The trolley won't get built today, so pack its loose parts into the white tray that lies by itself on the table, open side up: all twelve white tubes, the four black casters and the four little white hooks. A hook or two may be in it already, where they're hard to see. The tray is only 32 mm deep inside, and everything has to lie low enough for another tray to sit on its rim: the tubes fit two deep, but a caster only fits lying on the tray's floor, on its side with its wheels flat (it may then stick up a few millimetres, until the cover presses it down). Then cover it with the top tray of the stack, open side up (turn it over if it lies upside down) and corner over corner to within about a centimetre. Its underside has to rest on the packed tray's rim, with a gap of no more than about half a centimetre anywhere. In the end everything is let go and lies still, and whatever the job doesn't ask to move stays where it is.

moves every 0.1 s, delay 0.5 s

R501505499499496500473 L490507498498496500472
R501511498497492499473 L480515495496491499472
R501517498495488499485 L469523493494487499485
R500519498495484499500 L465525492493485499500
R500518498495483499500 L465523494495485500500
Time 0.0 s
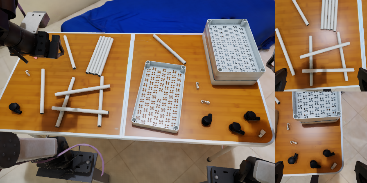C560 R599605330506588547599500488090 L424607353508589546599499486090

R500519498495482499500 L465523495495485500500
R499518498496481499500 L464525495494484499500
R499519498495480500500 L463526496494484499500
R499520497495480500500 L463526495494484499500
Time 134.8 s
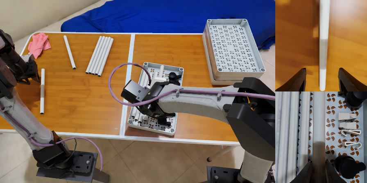C560 R510667334513586549598497478015 L378666362502600498597499523040

R490506504503502502490 L501521500
R492504501 L501515499
R493501500500501502514 L501509499
R494501499499501501507 L502509498
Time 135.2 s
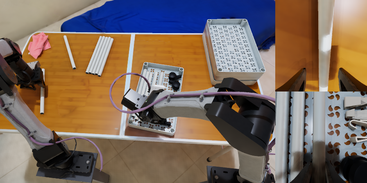C560 R510677333515587548597496477015 L378676362502600498597499523040

R494501499499501501505 L502509498500501500460
R494501499 L502509498500501500460
R496501498 L503509496500501500482
R498501498 L503509496499501499486
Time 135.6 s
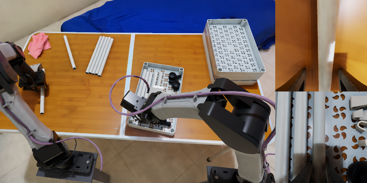C560 R509679334515585551597498476016 L378681363501600498597499523040

R499501498 L503509496499501499486
R499501498 L503509496499501499486
R499487499 L503509496
R499474499 L503509496
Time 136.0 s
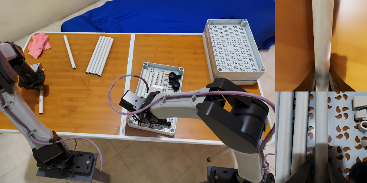C560 R508679335514585551597498475022 L378681363501600499597500523015

R503452501 L503495496
R507432505 L503481496
R519432512503499502500 L506467496
R531443519503499502500 L508453497
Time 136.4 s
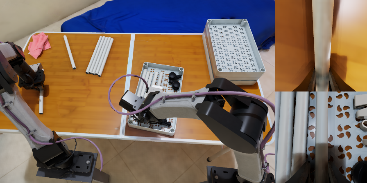C560 R507679334514585550597499475022 L378681363501600499597500523015

R544461522 L508441498
R539479517500498497500 L505446501503501502490
R537486514500496496500 L518458498503502502490
R536485516501495498500 L532471494501503501490
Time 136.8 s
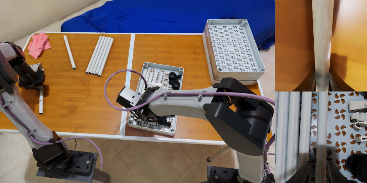C560 R506667334513586549597500476022 L378680363502600498597499522015

R540481520502495499500 L544478492500504500490
R532479521504496501500 L535481492
R531478522504496501500 L532483493501500501490
R531480521504495501500 L533485493501500501490
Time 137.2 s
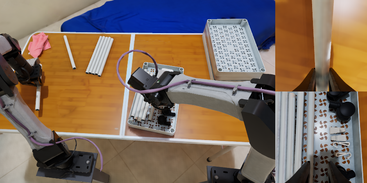C560 R518660340514587548597499474022 L380669364501600499598499520015

R537480522503495501500 L540486492501500501490
R532481519504496501500 L533486495
R531481520504495501500 L532486496503500502490
R531482520504494501500 L533487496504500502490
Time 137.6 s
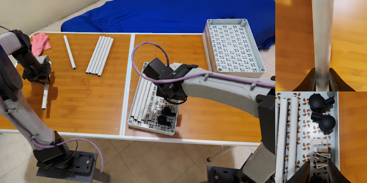C560 R529657345514587547597497476022 L393666362502600497599498513015

R536481523504494501500 L538487495503500502490
R532481520505495501500 L531487497503500502490
R531481520505495501500 L530487498504499502490
R531481520505494501500 L532488496503499502490
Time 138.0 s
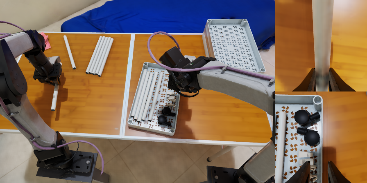C560 R539655351513588546597497477022 L406666360502600496600498509015

R535480523505494501500 L538488495503500501490
R530479521506495501500 L531488497503500501490
R529476523507495501519 L530488496503499501490
R528474526508494501519 L531489495503498501490
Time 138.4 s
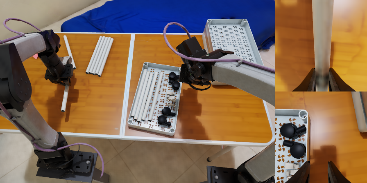C560 R549653356512588546598498478022 L418665359502600496600499505015

R533472531509494501511 L537488495503499501490
R529476527508495500500 L531488496504500501490
R530479526507495500500 L530488496504499501490
R530483526505494500500 L532488497504499501490
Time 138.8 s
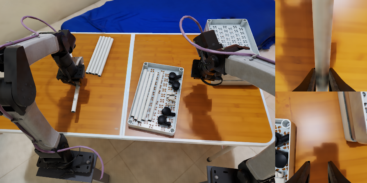C560 R559654359511589544598498480026 L429665357501600496600499501015

R535484528505494500500 L538488497503499501490
R531486523505496499500 L531488498503499501490
R532486521504495499500 L530488501504499501490
R532486523504495499500 L532490501503499501490
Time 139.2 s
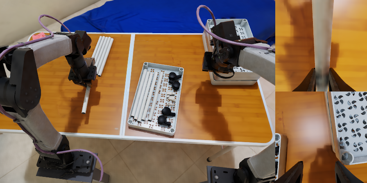C560 R569649365509588547598500482040 L441665355501600495600499497015

R536485527504494499500 L538491500502500501490
R532487521504496499500 L531492500
R533488519503495498500 L530492499501499501490
R533488519503495499500 L531491498501499502490
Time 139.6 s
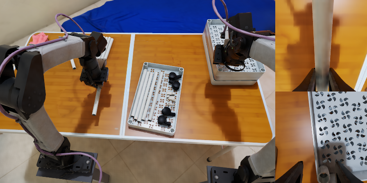C560 R579648372508588548599501483040 L453664353501600497600499493015

R538487524503494499500 L537491498501500502490
R532488519503495499500 L531492498
R533489517503496498500 L529492498501499501490
R532489517502495499500 L530492497500499502490
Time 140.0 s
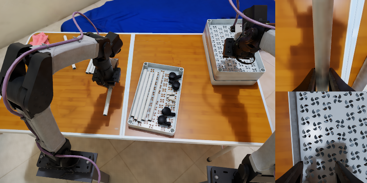C560 R589647378506587548599501485040 L465664352501600498599499489015

R538488522503495499500 L537492498501500502490
R531489518503495499500 L531492497
R534490514502496499500 L530492496501500502490
R532490515502495499500 L529492496500500502490
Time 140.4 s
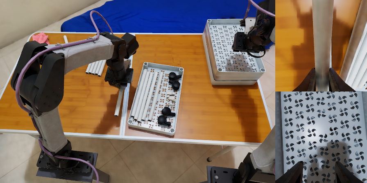C560 R600646384505587549599501487040 L477664351501600498599499485015

R536489520502495499500 L536491498501500502490
R530491514502496499500 L528492497
R526493508501496499500 L528492495500501502490
R519494504501496499500 L524492496
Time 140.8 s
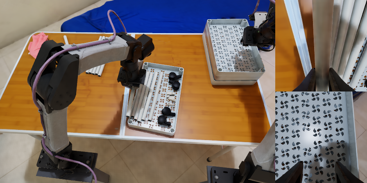C560 R609645391504587549599502489040 L490664349501600498598499482015

R517491507502496499500 L525492499500500502490
R515492506502497499500 L521493498
R515493504 L515493495500500503490
R511494501 L511493496
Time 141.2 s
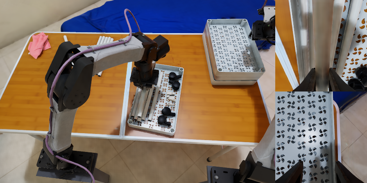C560 R619644397503586550600501491040 L502664348501600499598498479015

R509493500 L507493498
R507493500 L505493499501499502490
R507492502503499499500 L504493499
R507492502503499499500 L505493498
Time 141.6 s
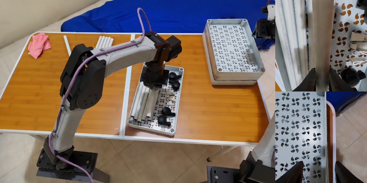C560 R623644399502587550600501493040 L511663348502600499597498477015

R507492502503499499500 L507493499501500502490
R507493502503499499500 L507493499
R505495501 L503494500
R502496501 L498494500
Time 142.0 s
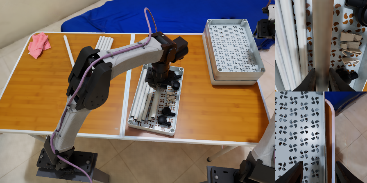C560 R623644399502587549600502493040 L515663347501600498597499476015

R500496502 L496494500
R499496502 L496493501
R500497502 L496493501
R499497501 L497493501
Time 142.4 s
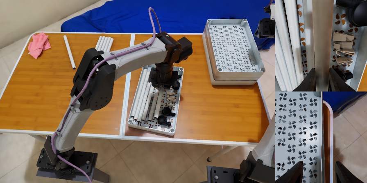C560 R625643398502587550600501494040 L518663346501600498597498474015

R499497500 L497494502
R499498500 L498496502
L498497501
L498499501
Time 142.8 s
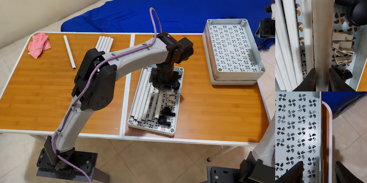C560 R625643399502586551600501495040 L518663346500600498597499475015

hold
hold
hold
hold
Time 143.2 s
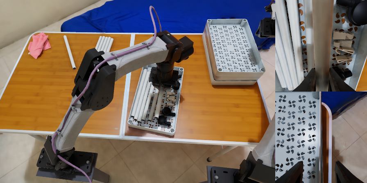C560 R625642399502586551600501495040 L518662346499600498597500476015

hold
hold
hold
L501510500
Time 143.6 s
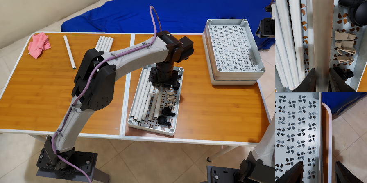C560 R625643399502586551600501495040 L517662346499600499597501476015

L501521500
R501498499 L500535500
R501498500 L500543500
R500497500 L503533502
R500497500 L505530503
R500498500 L505528504
R500497500 L498526502
R500497500 L493524502
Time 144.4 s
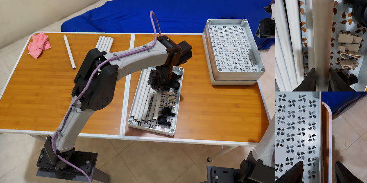C560 R625643399502586551600501495040 L516668346498600498597502476015

R500498500 L493517502
R500498500 L497511502
L498507503500501500514
L497507502499501500507
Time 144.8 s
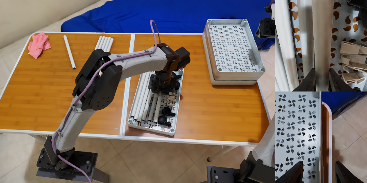C560 R625643399502586551600501495040 L517675346500600500597500476015

L496507501499501501505
L495507501
L496507500
L496506500
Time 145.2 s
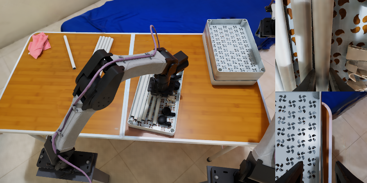C560 R625642399502586551600501495040 L517678346500600500597500476016

L498505499
L499503499
hold
L500488499
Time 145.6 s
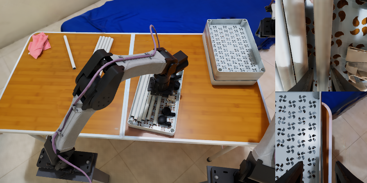C560 R625642399502586551600501495040 L516679346500600500597500475021

L500475499
L493455503500498500500
L488437508501497499500
L475443515503495498500
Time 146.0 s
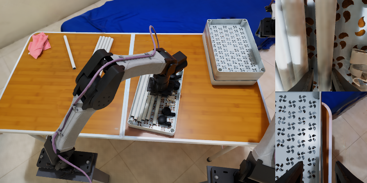C560 R625642399502586551600501495040 L516680347499600499597501475021

L466451519504494497500
L460463521505494497500
L469476515504496499500
L472482516505496499500
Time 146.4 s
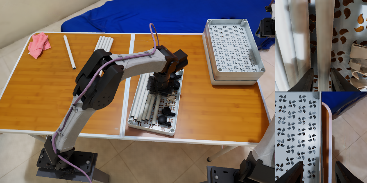C560 R625642399502586551600501495040 L514675347497600497597503476021

L473483518506497498500
L468480521507496497500
L475477521508496496500
L475477524509496496500
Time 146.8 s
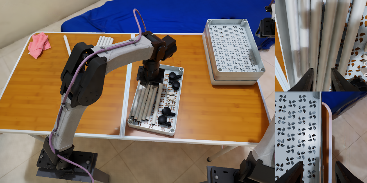C560 R625642399502586551600501495040 L504667353498600498599502483021

L475479524509496496500
L469480524508496496500
L475480521508496497500
L474479523508496497500
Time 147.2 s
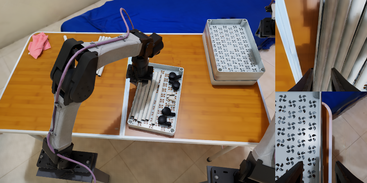C560 R625642399502586551600501495040 L491667358496600499599504489021

L474479523509496497500
L469480524509496497500
L474480520508496498500
L473480523509496498500
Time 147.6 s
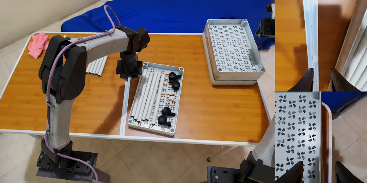C560 R625642399502586551600501495040 L481667364497600501600503495021

L473480523509497498500
L468480525509496498500
L474479522508496498500
L473479522509496499519
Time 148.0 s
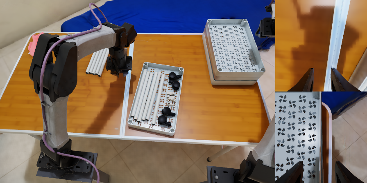C560 R625642399502586551600501495040 L471666370497600504600503502021

L473479523509497499519
L468478527509496499511
L473478524509496499500
L472478526509496499500
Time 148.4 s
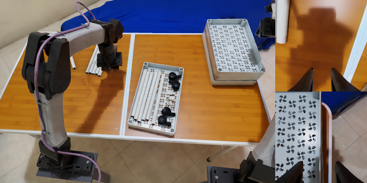C560 R625642399502586551600501495040 L461666376497600506600503508021

L473479528510497499500
L469479531510496499500
L475482527509496500500
L473485527508496500500
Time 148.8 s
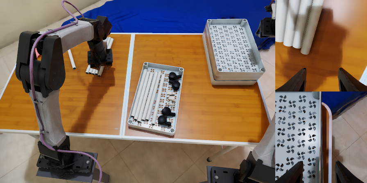C560 R625642399502586551600501495040 L452666380496600507599503512040

L473489527507496500500
L468490530507496500500
L473489526506496500500
L472488526507496501500
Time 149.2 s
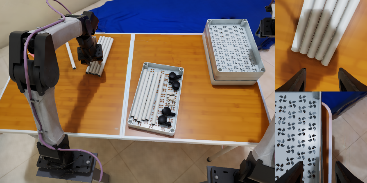C560 R625642399502586551600501495040 L440663387496599512598502519040

L472487526507496501500
L467488529507496501500
L472488524506496501500
L471489522505496501500
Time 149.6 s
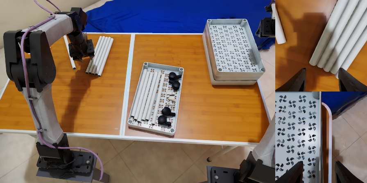C560 R625642399502586551600501495040 L430663393495599514597501525040

L474489520504497501500
L476489521505497501500
L477489518504497501500
L482489514504497501500
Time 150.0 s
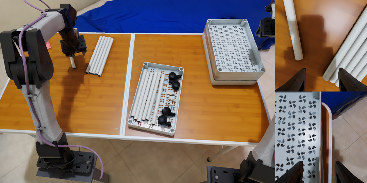C560 R625642399502586551600501495040 L420663400493598518595501530040

L486489513504498501500
L489489512504498501500
L490489511503499501500
L490489511503499500500
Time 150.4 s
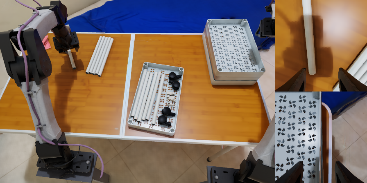C560 R625642399502586551600501495040 L413663405492598520594501534040

L491489510503499500500
L491490509503499500500
L492490509504499500500
L495490508504499500500
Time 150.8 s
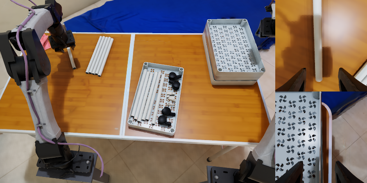C560 R625642399502586551600501495040 L409663407491598520593501536040

L498490508504499500500
L500490508504500500500
L500489508504500500500
L501490508504500500500
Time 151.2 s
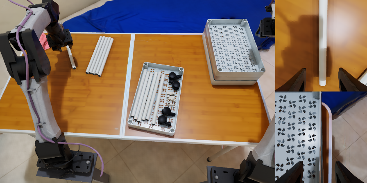C560 R625642399502586551600501495040 L405662409491597520593501537040

L501489508504500500500
L501491507503500500500
L501493505
L501497502
hold
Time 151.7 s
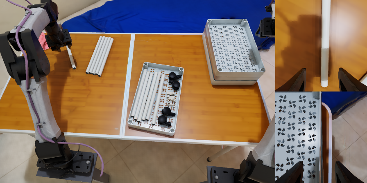C560 R625642399502586551600501495040 L404662409491597521593501538040

L502502498
L501502499
L501502499
hold
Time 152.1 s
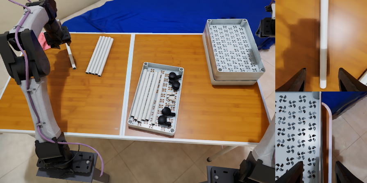C560 R625642399502586551600501495040 L404659411490597524593500538040

hold
hold
hold
L500512503
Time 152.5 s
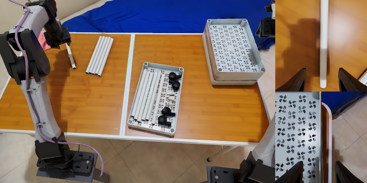C560 R625642399502586551600501495040 L404660411490597523593500538040

L500523506
L499537510500501500500
L498547511
L498540510
L498532510
L497524512503501501500
L497521511503502501500
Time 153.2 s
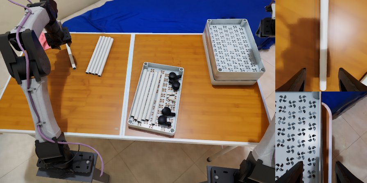C560 R625642399502586551600501494040 L404664412490597523593500538040

L498523509
L498518505
L498512504
L499510503
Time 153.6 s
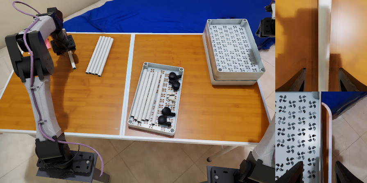C560 R625642399502586551600501494040 L404676414491597521593501538040

L499511501
L499511499500500500460
L499511499500500500460
L499511498499500500482
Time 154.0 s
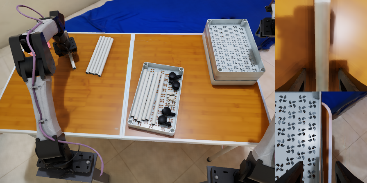C560 R625642399502586551600501494040 L403680416491597523593500537040

L499511496499500500487
L499511496499500500487
L499511496499500500487
L499511496
